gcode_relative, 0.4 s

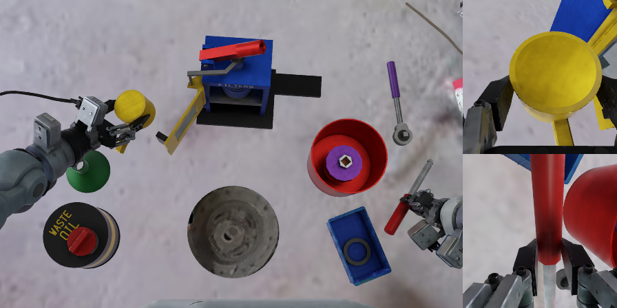R 258 -344 122, 24 25 -94, 58 73 35, 22. L 445 222 195, 58 -57 -58, -55 -80 25, 68. Camera 127 26 1329, 19 0 -98, 0 -100 0

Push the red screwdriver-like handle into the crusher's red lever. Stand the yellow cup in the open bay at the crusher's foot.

T1 G91 G1 X32.7 Y34.8 Z51.1 A16.9 B3.4 C-20.8 S0.0
T2 G91 G1 X-22.5 Y-51.5 Z71.8 A-18.3 B7.2 C1.4 S27.0
